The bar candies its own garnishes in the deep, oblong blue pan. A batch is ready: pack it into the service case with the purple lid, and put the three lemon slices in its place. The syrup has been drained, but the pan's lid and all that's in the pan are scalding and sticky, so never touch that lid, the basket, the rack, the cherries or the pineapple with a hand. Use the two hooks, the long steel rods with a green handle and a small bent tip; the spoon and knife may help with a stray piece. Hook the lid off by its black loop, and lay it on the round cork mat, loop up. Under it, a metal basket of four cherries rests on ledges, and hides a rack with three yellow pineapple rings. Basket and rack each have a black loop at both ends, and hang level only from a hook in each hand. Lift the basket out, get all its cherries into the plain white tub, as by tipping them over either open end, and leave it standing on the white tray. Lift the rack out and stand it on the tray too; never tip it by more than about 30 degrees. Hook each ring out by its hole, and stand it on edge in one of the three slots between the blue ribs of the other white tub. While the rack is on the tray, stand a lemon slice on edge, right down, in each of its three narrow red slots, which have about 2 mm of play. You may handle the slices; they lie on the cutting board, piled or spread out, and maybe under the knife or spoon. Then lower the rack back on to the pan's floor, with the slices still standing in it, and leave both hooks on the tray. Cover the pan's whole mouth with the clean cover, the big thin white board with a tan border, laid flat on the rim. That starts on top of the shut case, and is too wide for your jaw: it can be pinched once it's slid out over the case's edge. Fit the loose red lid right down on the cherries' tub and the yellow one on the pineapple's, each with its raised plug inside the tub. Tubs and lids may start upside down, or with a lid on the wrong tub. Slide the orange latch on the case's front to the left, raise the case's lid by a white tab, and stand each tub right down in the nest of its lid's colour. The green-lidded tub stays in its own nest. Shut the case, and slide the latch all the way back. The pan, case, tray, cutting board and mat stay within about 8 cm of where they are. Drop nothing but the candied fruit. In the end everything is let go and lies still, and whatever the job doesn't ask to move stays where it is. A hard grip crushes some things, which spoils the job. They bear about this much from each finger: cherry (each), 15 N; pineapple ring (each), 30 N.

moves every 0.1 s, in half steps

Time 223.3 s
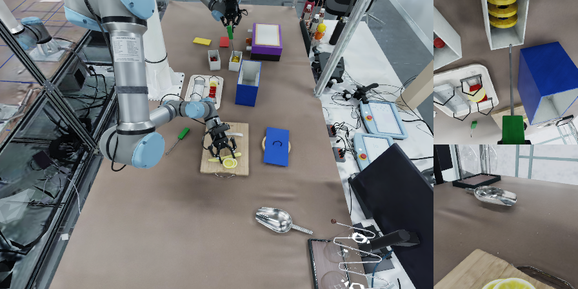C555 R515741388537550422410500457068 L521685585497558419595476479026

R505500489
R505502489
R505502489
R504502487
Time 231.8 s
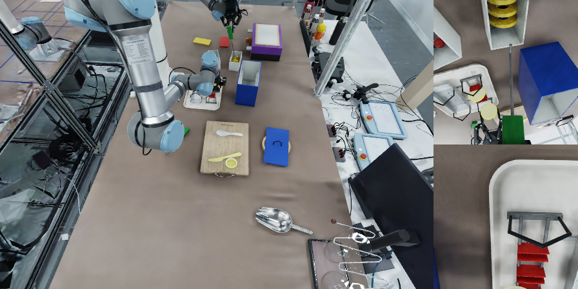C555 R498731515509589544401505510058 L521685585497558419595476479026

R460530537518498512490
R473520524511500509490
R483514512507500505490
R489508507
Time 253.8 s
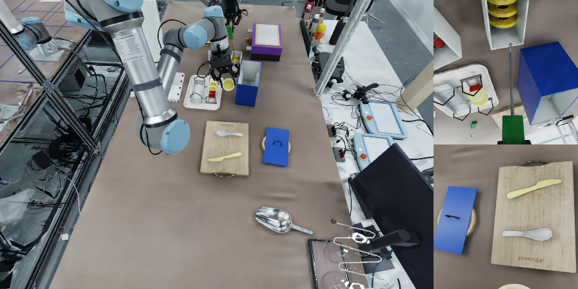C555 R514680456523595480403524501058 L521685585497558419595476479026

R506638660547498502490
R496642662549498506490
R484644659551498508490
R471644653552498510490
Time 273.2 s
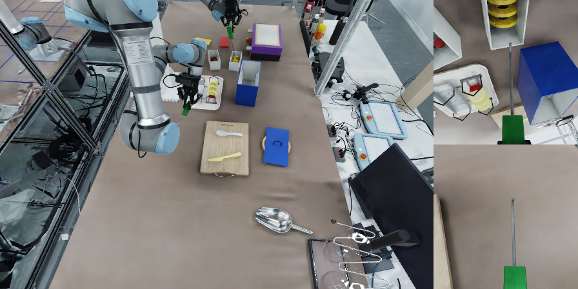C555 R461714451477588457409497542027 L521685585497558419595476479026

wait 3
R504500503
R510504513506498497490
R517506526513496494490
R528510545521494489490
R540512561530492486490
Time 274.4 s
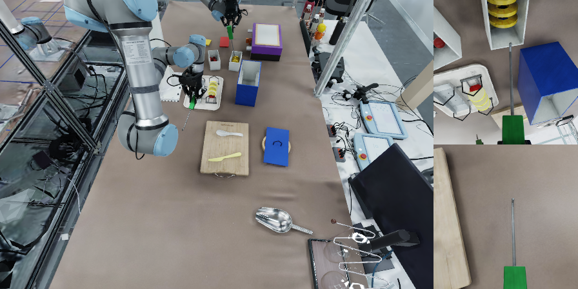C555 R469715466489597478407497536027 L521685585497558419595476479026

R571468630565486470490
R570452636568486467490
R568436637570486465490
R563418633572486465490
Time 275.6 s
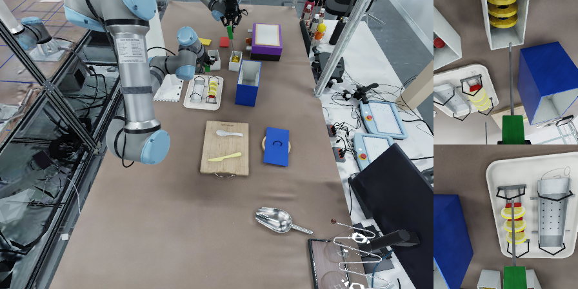C555 R487686505522581554403511523027 L521685585497558419595476479026

R507438525527496487490
R504460514517498492490
R503476508509498495490
R501488504
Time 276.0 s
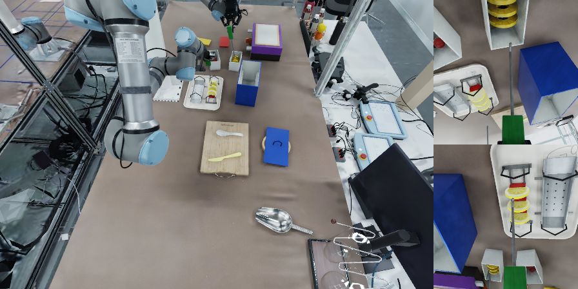C555 R488679508525574562404514523027 L521685585497558419595476479026

R500494502
hold
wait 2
L490470481500496502490
L479440462502492504490
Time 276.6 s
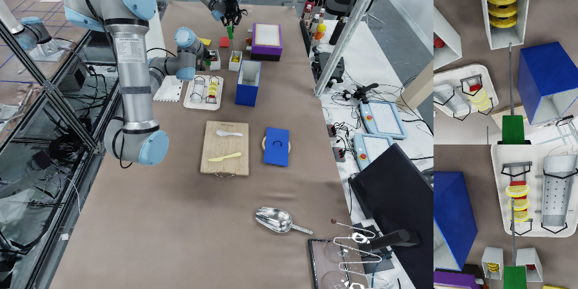C555 R488679508525573563404514523027 L521685585497558419595476480026

L479440462501492504490
L482452470500494502490
L488472481
L493486491
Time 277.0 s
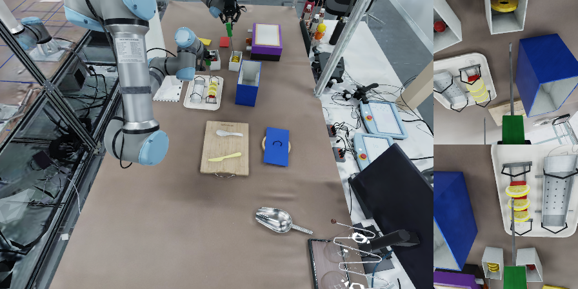C555 R488679508525573563404514523027 L519678581499559419596477482026

L495494495
L498496498
L498498498
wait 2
L496502484500498502490
L487510445503492506490
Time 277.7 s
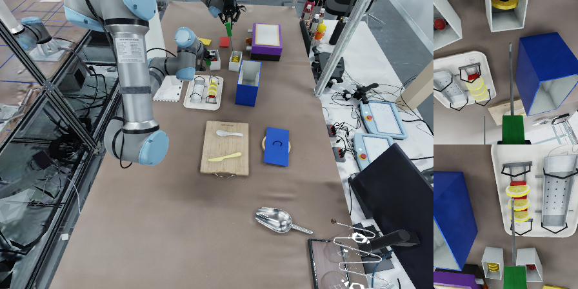C555 R488679508525573563404514523027 L518678580500559419596477483026

L472518389505484509490
L449528333508476513490
L421536292510468515490
L393540274514464514490
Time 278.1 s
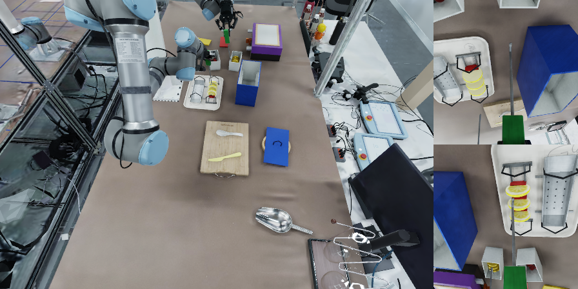C555 R488679508525573563404514523027 L513681563504561421598483491026

L407530324511472511490
L391528338513472508490
L383520359515474506490
L384516378515476506490
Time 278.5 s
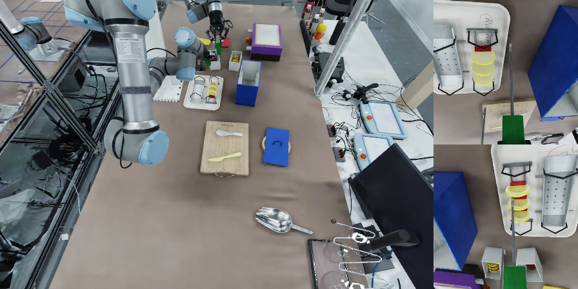C555 R488679508525573563404514523027 L500685541511566425599487503026

L401510406513480504490
L430504438510488503490
L457500465506492501490
L478500483
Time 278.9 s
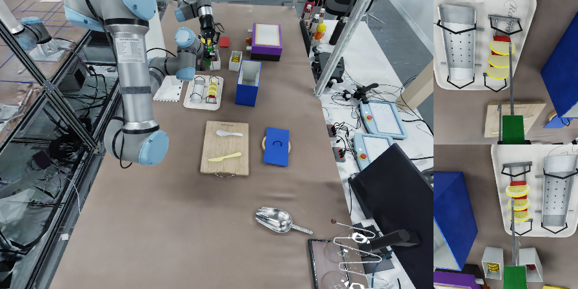C555 R488679508525573563404514523027 L491686533515569429599488509026

L489498491
L495498495
L498498496
hold
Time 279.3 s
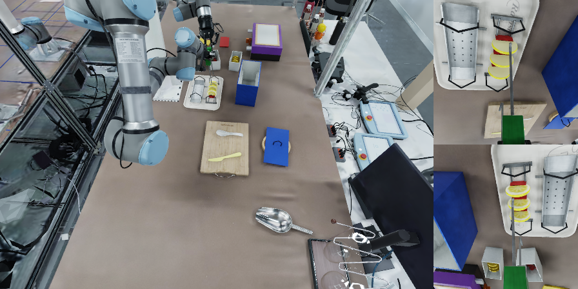C555 R488679508525573563404514523027 L490686532515570430599488509026

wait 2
R500512500 L500502498
R500524500 L500506500
R500536500 L500508500
R500536500 L500508500
R500540500 L500514502
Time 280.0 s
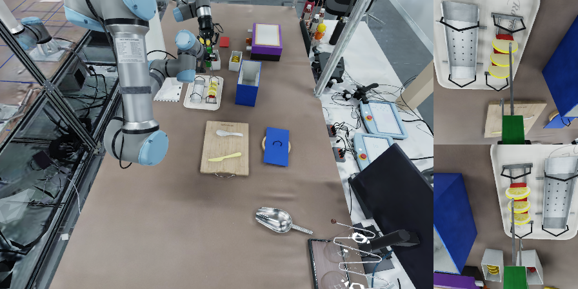C555 R488682508526573563404514523027 L490686531515569430599488509026

R500542500 L500516502
R498546500 L500518502
R498540498 L500518502
R498542498 L502524502
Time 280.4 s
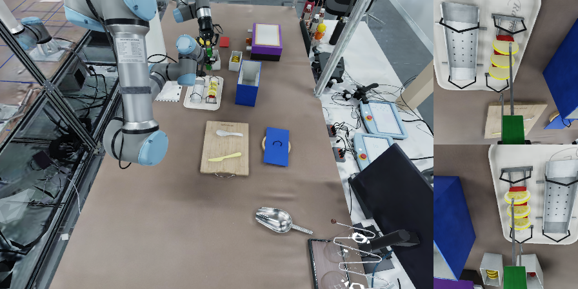C555 R488686508526573563404514523027 L490687531515569430599488509026

R498544498502502500490 L502530502
R498546500 L502536502
R498540500 L500532502
R498542500 L500538502
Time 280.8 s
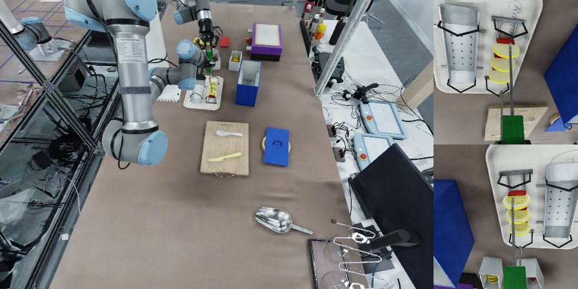C555 R488691508526573563404514523027 L490691531515569430599488509026

R498542500 L500542502
R498546500 L500546502
R498540500 L500540502
R497530492 L501530510
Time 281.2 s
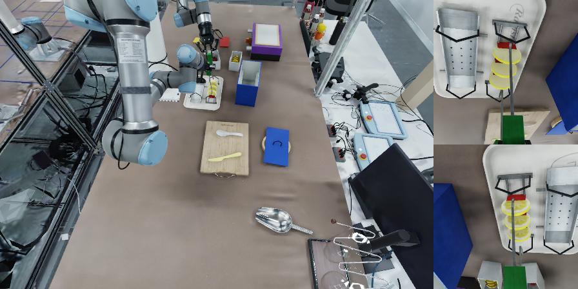C555 R488695508526573563404514524027 L490695531515569430599488509026

R496518484 L502520518
R497510476 L503514526
R496506472 L504508530
R496502470 L504506532
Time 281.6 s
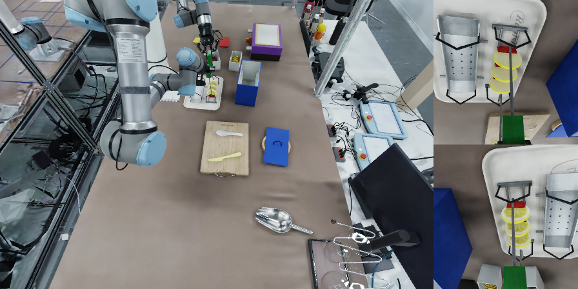C555 R488698506526573563404514524027 L490697534515570430599488509026

R496500468 L506500533
R497488476 L505488526
R498478484 L504480520
R499468490 L503470512
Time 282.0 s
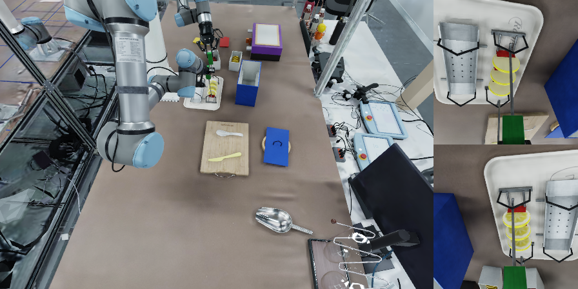C555 R487697503526573563404514524027 L490696537515570430599488509026

R499464494 L503466508
R499442496 L503442506
R500420498 L502420504
R500430498 L502430504
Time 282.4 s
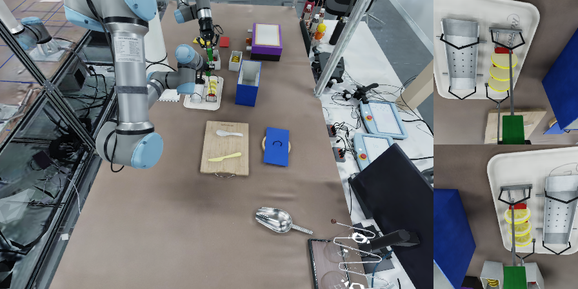C555 R487690503526573563404514524027 L490690537515570430599488509026

R500446498 L502448502
R500468498 L502468502
R500484500 L502484502
R500494500 L502492502
